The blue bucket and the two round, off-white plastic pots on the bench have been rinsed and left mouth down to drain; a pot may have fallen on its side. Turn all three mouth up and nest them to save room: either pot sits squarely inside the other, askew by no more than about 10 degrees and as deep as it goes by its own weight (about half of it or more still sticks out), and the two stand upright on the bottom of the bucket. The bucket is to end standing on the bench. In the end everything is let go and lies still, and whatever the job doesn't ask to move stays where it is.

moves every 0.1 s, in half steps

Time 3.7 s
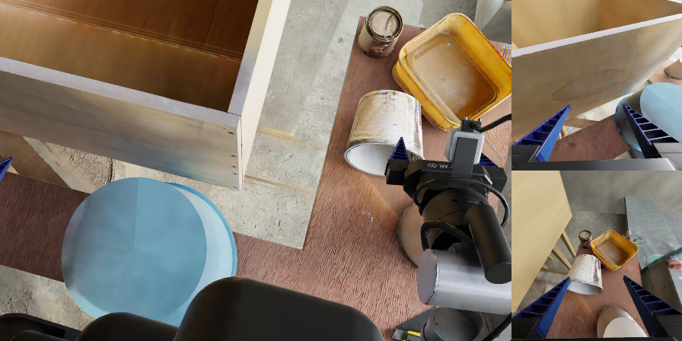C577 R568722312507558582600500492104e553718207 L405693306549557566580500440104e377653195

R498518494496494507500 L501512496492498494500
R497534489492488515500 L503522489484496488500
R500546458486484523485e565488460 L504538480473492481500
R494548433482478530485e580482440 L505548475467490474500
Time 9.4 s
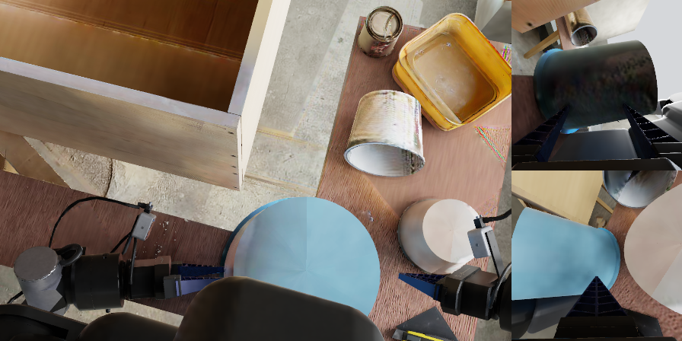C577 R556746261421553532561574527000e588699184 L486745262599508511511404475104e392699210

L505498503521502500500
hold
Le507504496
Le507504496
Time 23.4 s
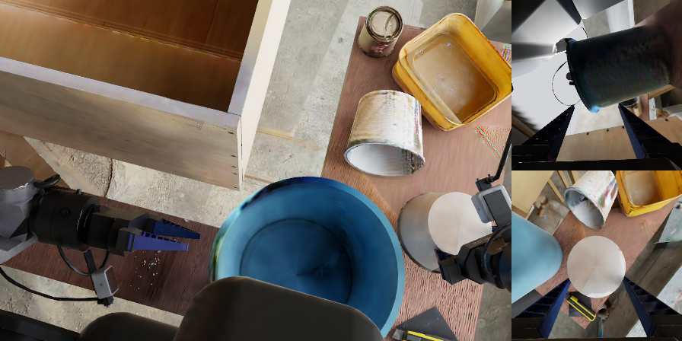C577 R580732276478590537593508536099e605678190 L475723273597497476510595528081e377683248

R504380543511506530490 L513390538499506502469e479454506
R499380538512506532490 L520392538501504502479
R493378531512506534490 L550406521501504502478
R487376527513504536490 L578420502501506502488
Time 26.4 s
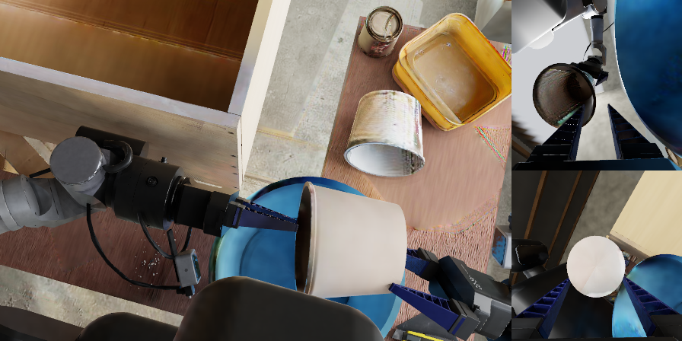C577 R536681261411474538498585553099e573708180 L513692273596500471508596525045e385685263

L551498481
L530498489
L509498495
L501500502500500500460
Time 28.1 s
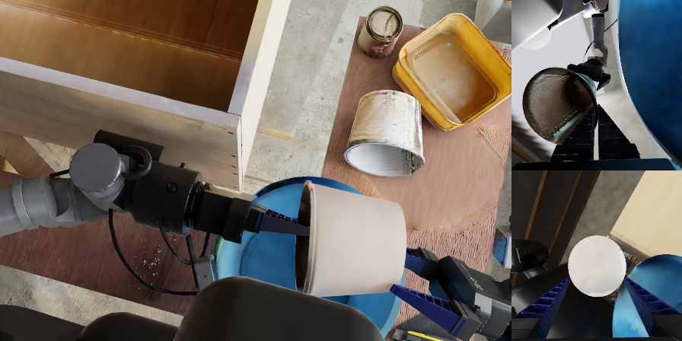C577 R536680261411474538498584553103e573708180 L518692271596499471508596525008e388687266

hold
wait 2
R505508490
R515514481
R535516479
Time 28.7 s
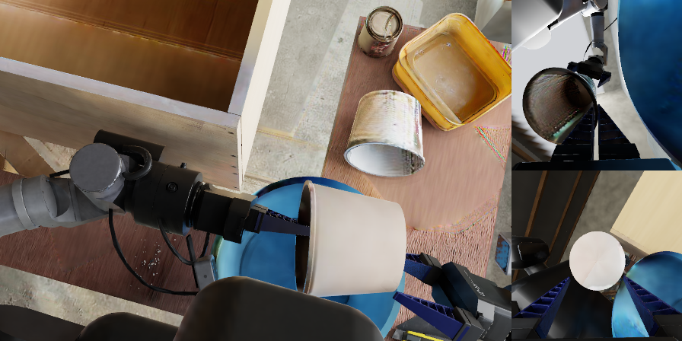C577 R537682259411474538498584554103e573708179 L518692271596499471508596525008e388687266

R551516483
R548512488e533476490 L478502502504496501493
R537508491e534474488 L456502507509494502493
R523516508498506492500 L424506504518492505493
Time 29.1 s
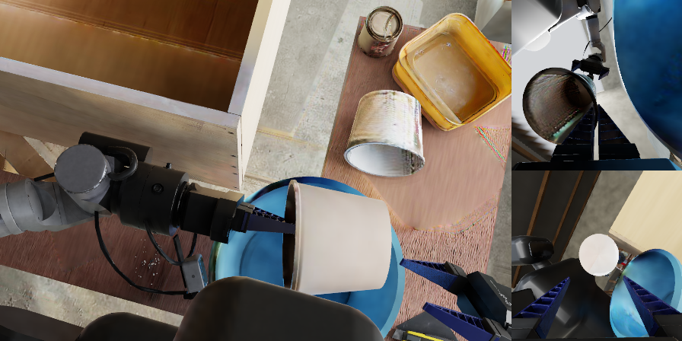C577 R546684257411475539499584554103e579704177 L512693272596502474506595531008e383683262

R515520523500512485500 L406508499526492509493
R519528542500520473500 L411518502535500519493
R524536553500526465500e520480490 L426524510542506527493
R526542559501528460495e515482487 L449518532543508533493
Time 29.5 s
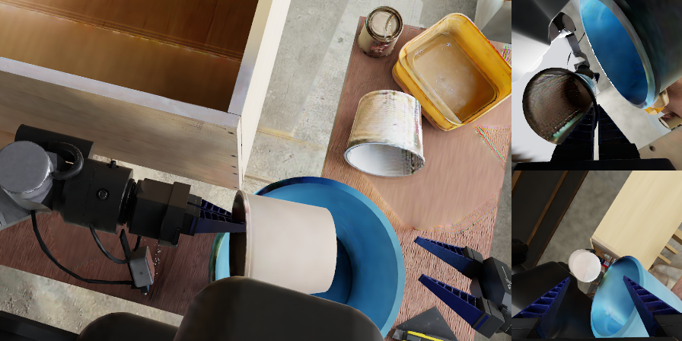C577 R550691266415493552525582552103e581701176 L495696275594523476493584554008e374666256

R523548564500530458495 L466510546542510535493
R520548567502530458488 L472488533540518536493
R518548566501530456490 L472474512536524537493
R513548565504530457484 L471466500538526535493
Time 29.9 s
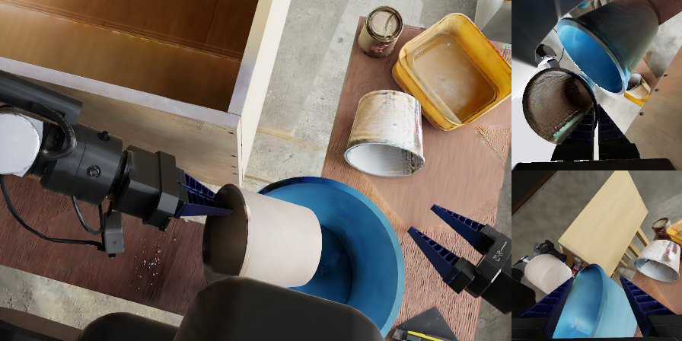C577 R555702281431518570561567542089e582700174 L489694280581553475483563576008e375646262

R506546563504528457489 L468464497538528535493
R510546560504528457483 L463466509538524537493
R515546558504528457488 L461464522539522534493
R528550552506528458482 L451472531538522535493
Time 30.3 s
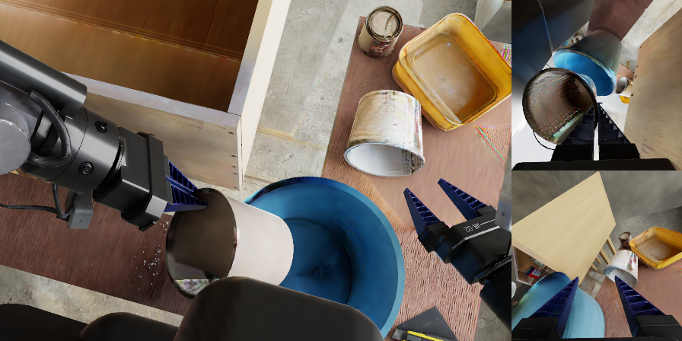C577 R560712294457534584587542527068e579702174 L480688281559578480484536592008e378636265

R537550547508526458487e463530509 L444480536536524535493
R541560540512522457481e445536504 L434496524525530536493
R539564534516516456487 L430508511515536537493
R530586518517516459491 L434514501506536534493
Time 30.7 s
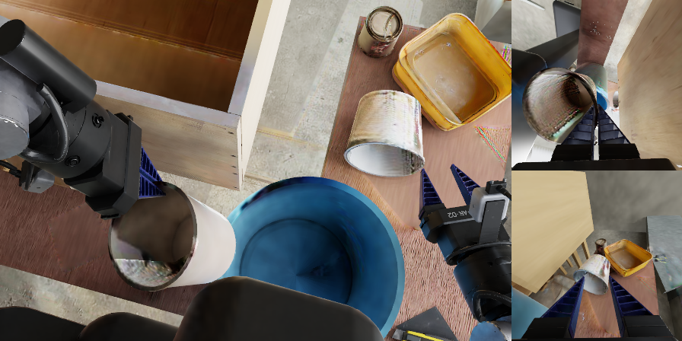C577 R569724302483534593599507515047e569707174 L466688285531593482500519598008e383639273

R522598510518516463500 L438514496500534529493
R505600496517516474500 L450512494496524522493
R493590492521514479500 L463508494496518516493
R492580479519510480500 L481504499498510507493e502486499
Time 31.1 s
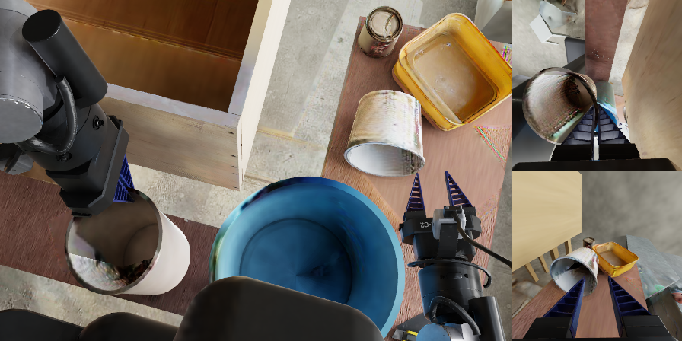C577 R571739303498521598599486505045e559709170 L457690283515596476513522597008e386642278

R496574472517508480500 L496502501e498478492
R498550473515504481500
R497534476511500482500
R498516488505500490500
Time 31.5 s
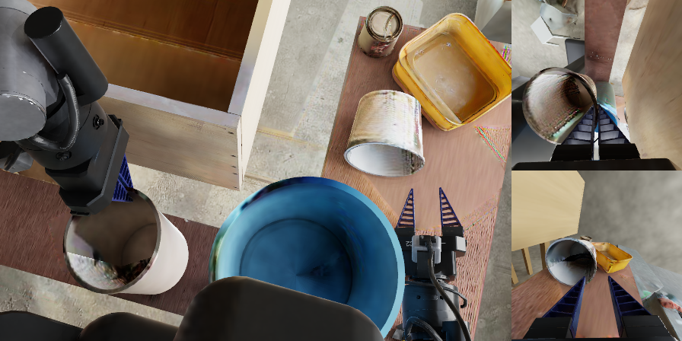C577 R571749298504509600596472498045e569705170 L457690283514596476514522597008e386639277

R498510494
hold
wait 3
R502504512
R501504525
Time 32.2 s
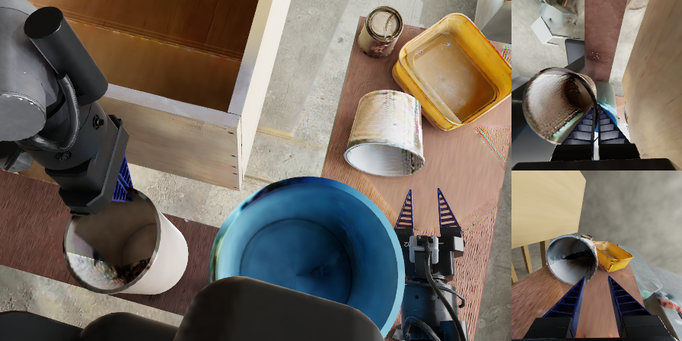C577 R571750298504509600596471499045e570705171 L457690283514596476514522597008e386639277

R502502541
R503502551
R503502558
R503504558
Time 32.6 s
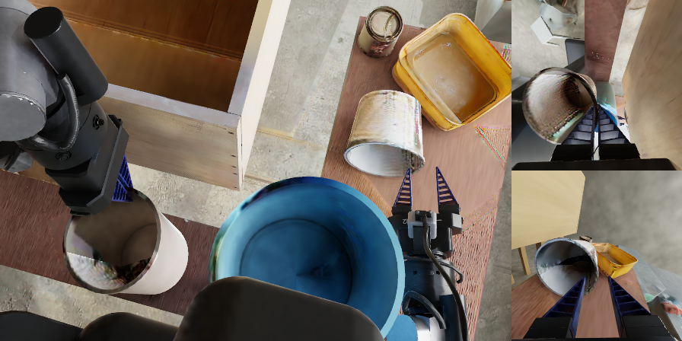C577 R571751309504509600596471499045e568710179 L457690283514596476514522597008e386639277

R504504555
R503504553
R502502533
R501502510
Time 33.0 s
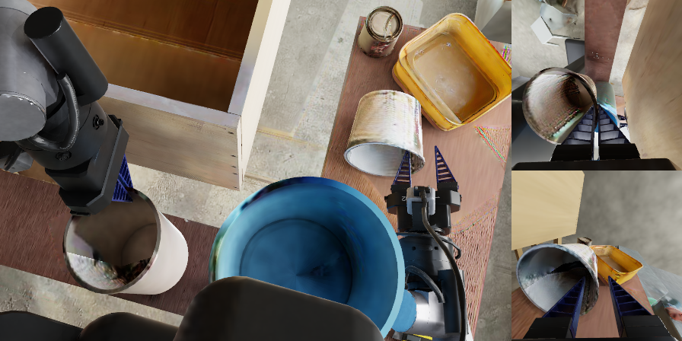C577 R572751317504509600596471498045e567713186 L457690283514596476514522597008e386639277

R502502499500500500460
R500500500501500502460
R500500500501500502469
R500500500500500500488
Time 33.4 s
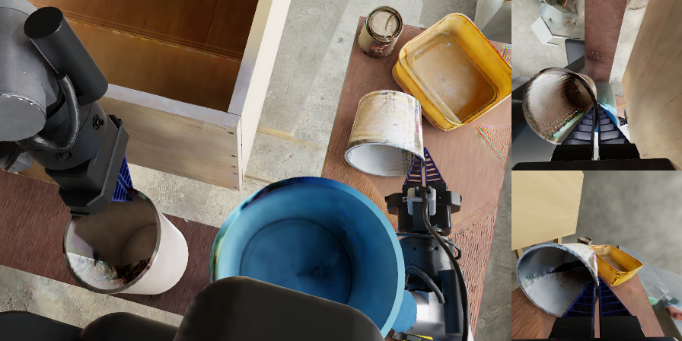C577 R572751317504509600596472498008e567713186 L457690283514596476514522597008e386639277

R501500502500500500493
R501500502500500500493
R500500500500500500493
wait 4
R496486495
R492472488
R492452486
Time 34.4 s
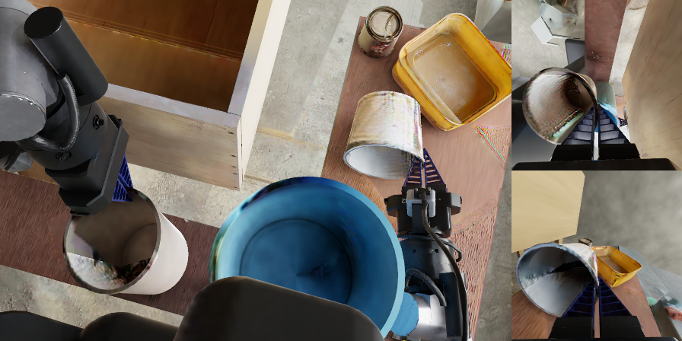C577 R571748316504509599596471499008e564713183 L457690283514596476514522597008e386639277

R492438486500498500493
R495432491491488505493
R499432496479480508493
R504426501475484507493e519500513
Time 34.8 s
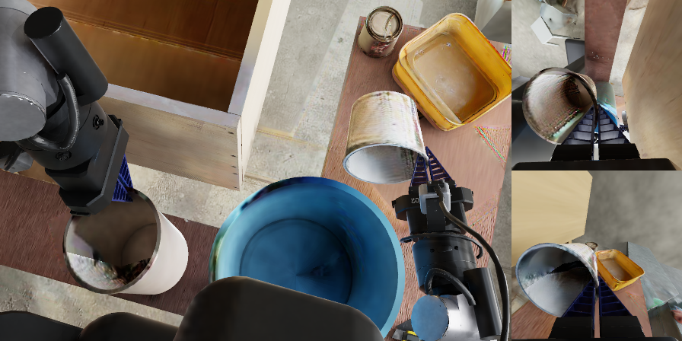C577 R569737314493521597597477512008e560713181 L457690283514596476514522597008e386639277

R506424505472488504493e541498532
R497420505471488502493
R493414504472492504493
R485414505471492502493
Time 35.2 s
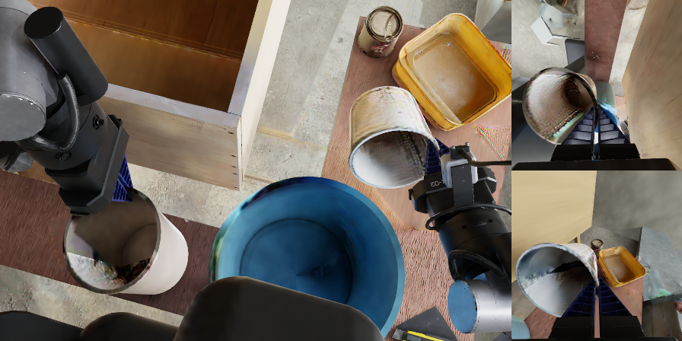C577 R568725313486541590596485522008e568713189 L457690283514596476514522597008e386639277

R479412506473490500493
R472412504473490500493
R469412501471494500493
R467410493470496498493
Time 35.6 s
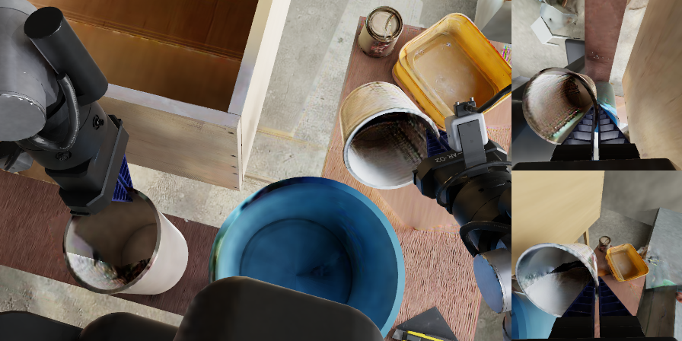C577 R562707312480563575595494530008e585703215 L457690283514596476514522597008e386639277

R469410486470496498493
R461408474470498498493e558380610
R454404466469498501493e576338580
R446420445466496500493
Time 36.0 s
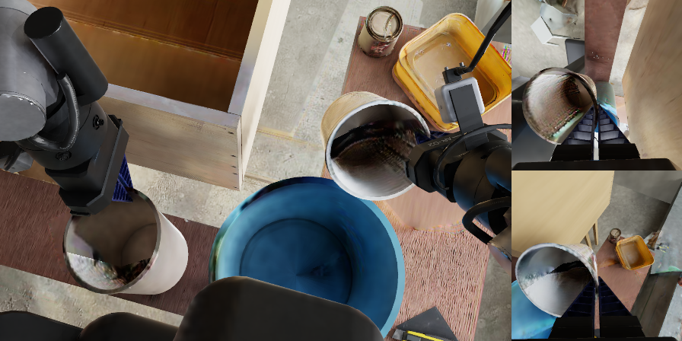C577 R553691306477577560595503532008e595681235 L457690283514596476514522597008e386639277

R439434430465496500493
R437468415461496497493e516372531
R443494406460498493493e501396525
R442514405458498494493
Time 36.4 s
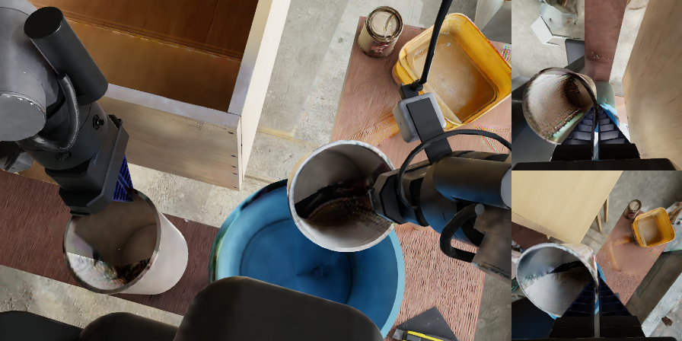C577 R539684286477592532594512531008e599655243 L457690283514596476514522597008e386639277

R443522406461498495493
R439520410463498496493e473464535
R438516412465496496493e469464534
R454532437475496495493
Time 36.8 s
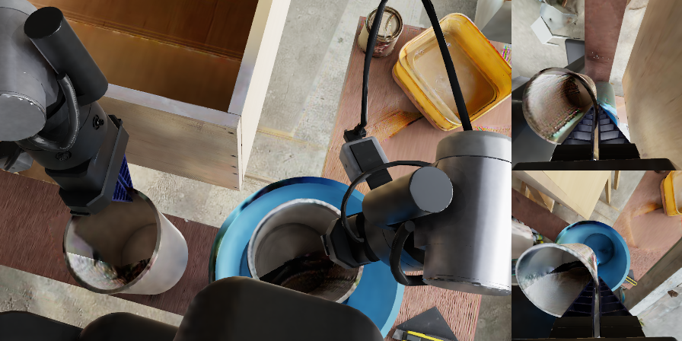C577 R527689267480598506594518529008e594649249 L457690283514596476514522597008e386639277

R470552457488498495493
R483576472496500495493e508510491
R492590479503498495493e516510483
R502588485505500494493
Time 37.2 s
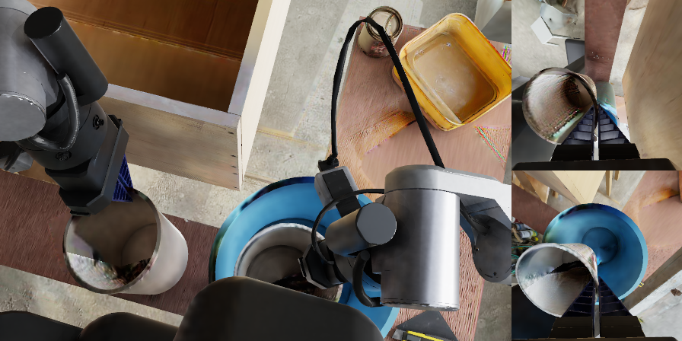C577 R523704263483598506595515529008e594651250 L457690283514596476514522597008e386639277

R499580484503500497493
R497562489
R497546490499498498493e503498497
R499522496e504484499
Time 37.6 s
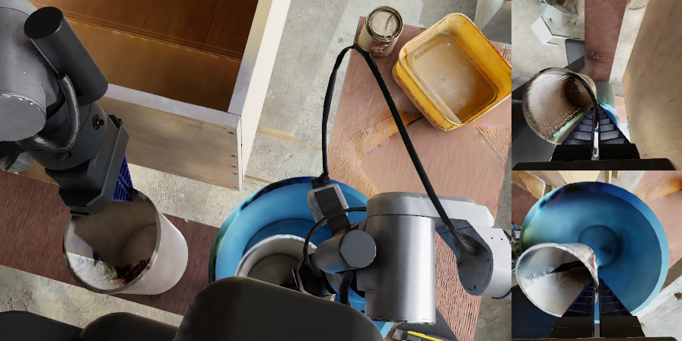C577 R523716261484598507595513529008e595655248 L457690283514596476514522597008e386639277

R504506499
hold
hold
R501512502
R502524501
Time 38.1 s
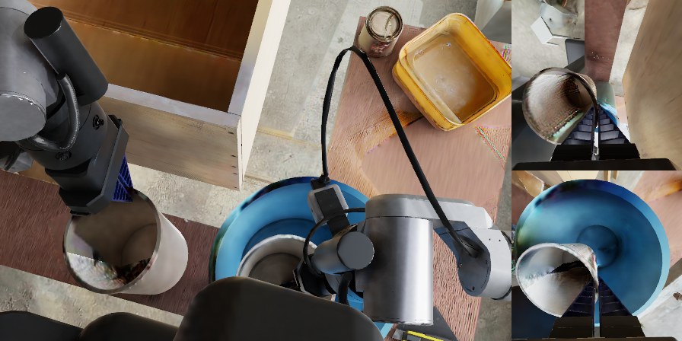C577 R523717261484599507595513529008e595655248 L457690283514596476514522597008e386639277

R505542496
R507552496498500499493
R505560494e501524496
R499562496e499528496
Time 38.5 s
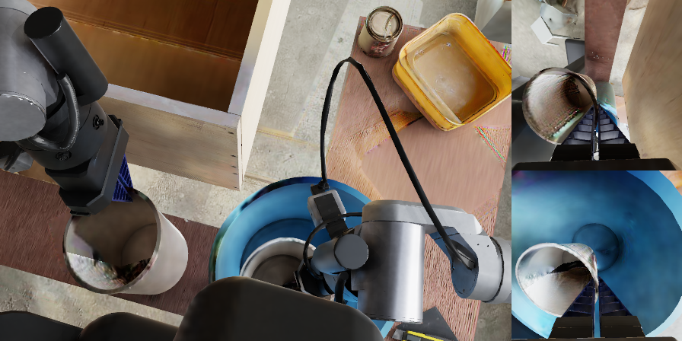C577 R524728261485599507595512529008e596660246 L457690283514596476514522597008e386639277

R501564496
R500564494
R500562494
R499558496
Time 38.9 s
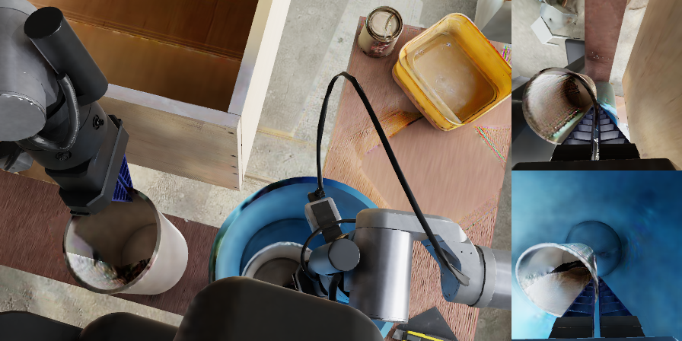C577 R524739261485599507595512530008e596666244 L457690283514596476514522597008e386639277

R499548496
R499540496
R499532498
R499528498
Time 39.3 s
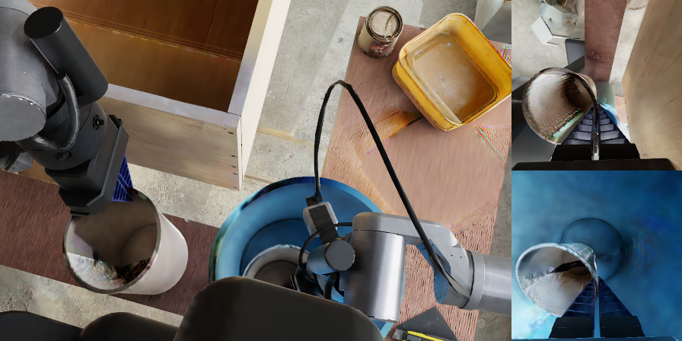C577 R525748261485599506595512529008e595671243 L457690283514596476514522597008e386639277

R499516498
R498506499
R498502501500500500525e496510499
R498502501500500500525
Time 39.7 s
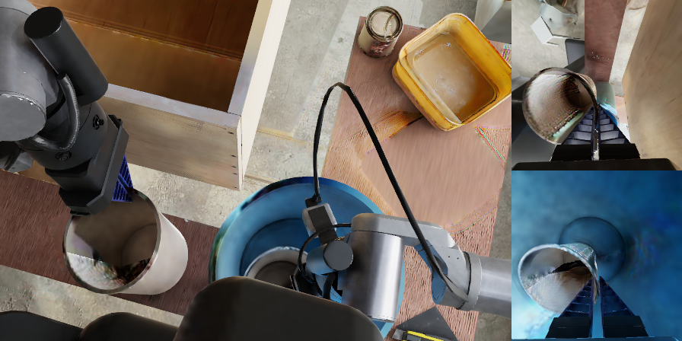C577 R524749261485599506595512529013e595673242 L457690283514596476514522597008e386639277

R500500500500500500519
hold
hold
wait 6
R500490500
